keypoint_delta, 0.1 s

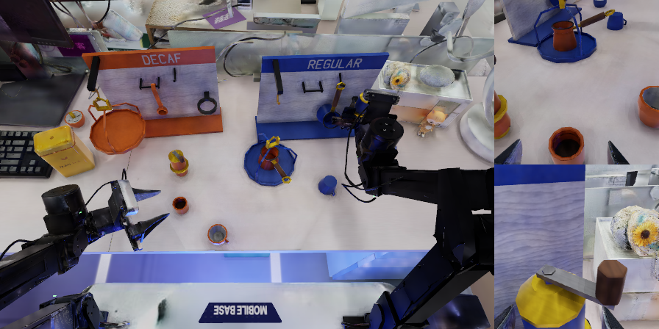R 316 576 497, 18 15 97, 98 0 -18, 54. L -185 630 242, 85 28 45, 46 4 -89, 57. Camera 716, 2 88 48, 100 -2 0

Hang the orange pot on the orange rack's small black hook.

R495492477495505501504504499 L534461524492533472511509487
